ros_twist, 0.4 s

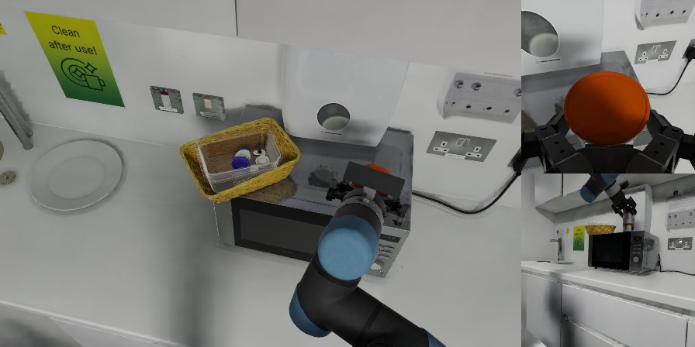R 646 -99 355, 80 -17 -57, -21 -98 0, 85. Camera 135 1 1025, 60 14 -79, 22 -97 0

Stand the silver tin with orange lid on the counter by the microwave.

twist: {linear: {x: 0.000, y: 0.001, z: 0.001}, angular: {x: 0.00, y: 0.00, z: 0.00}}
gripper: {position: 0.085}
